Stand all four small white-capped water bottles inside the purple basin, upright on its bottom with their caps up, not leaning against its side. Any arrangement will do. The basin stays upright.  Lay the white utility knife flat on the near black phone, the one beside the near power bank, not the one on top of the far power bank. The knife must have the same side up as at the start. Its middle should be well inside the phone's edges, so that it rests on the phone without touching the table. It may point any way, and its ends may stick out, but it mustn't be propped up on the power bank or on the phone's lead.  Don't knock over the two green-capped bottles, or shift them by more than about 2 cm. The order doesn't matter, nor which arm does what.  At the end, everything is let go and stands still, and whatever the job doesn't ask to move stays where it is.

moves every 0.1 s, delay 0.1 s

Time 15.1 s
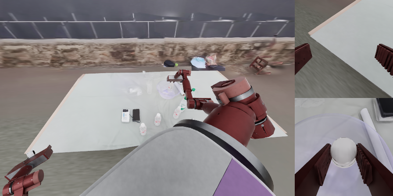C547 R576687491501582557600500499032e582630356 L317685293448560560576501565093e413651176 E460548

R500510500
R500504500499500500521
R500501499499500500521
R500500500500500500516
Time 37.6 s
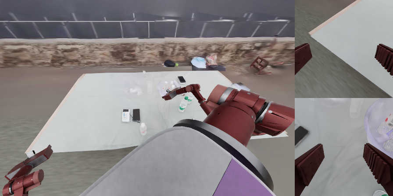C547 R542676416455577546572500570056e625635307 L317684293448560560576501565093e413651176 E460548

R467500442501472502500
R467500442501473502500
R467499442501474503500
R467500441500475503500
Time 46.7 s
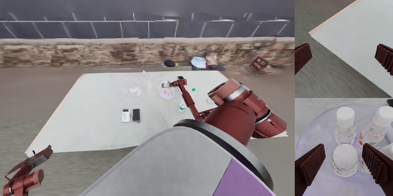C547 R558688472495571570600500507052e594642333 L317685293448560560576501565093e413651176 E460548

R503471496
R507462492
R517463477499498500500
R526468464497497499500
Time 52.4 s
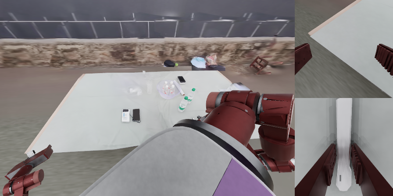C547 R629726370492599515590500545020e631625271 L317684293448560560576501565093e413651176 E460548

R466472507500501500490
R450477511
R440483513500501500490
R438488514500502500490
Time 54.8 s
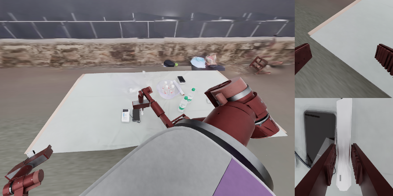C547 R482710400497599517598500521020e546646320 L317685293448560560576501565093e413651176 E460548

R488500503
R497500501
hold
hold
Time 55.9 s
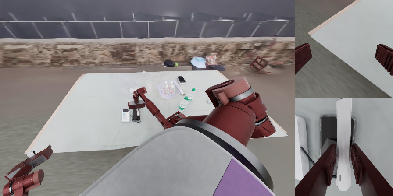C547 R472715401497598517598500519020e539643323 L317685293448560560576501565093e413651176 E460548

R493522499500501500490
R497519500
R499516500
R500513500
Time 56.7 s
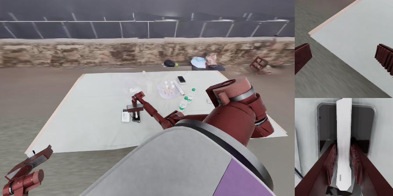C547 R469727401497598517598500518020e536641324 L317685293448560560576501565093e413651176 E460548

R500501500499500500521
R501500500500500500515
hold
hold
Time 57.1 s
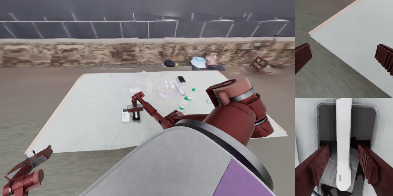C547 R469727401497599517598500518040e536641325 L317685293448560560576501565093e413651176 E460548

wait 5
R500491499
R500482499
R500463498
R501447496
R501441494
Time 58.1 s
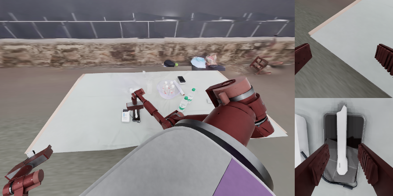C547 R469715401497599517598500518040e536641324 L317685293448560560576501565093e413651176 E460548

R501441494
R500457495
R501474495
R501488498
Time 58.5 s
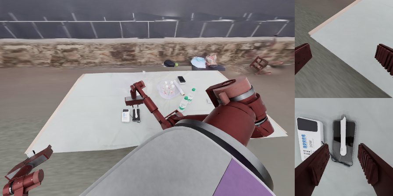C547 R469695399497599517598500518040e535641323 L317685293448560560576501565093e413651176 E460548

R500497499
hold
hold
hold
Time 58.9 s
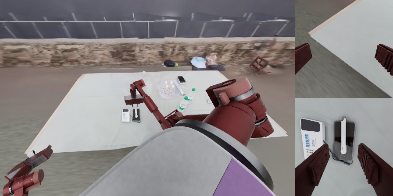C547 R469692398496598517598501518040e535641324 L317685293448560560576501565093e413651176 E460548

hold
hold
hold
hold
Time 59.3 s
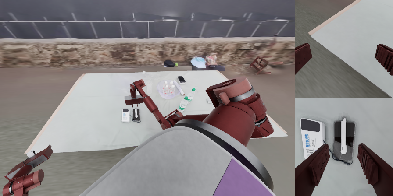C547 R469692398496598517598501518040e535641324 L317685293448560560576501565093e413651176 E460548

hold
hold
hold
hold
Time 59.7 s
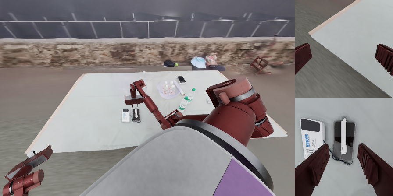C547 R469692398496598517598501518040e535641324 L317685293448560560576501565093e413651176 E460548

hold
hold
hold
hold
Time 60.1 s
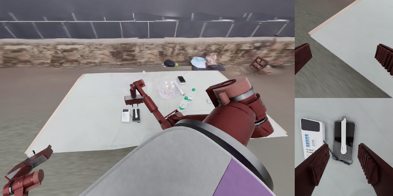C547 R469692398496598517598501518040e535641324 L317685293448560560576501565093e413651176 E460548

done
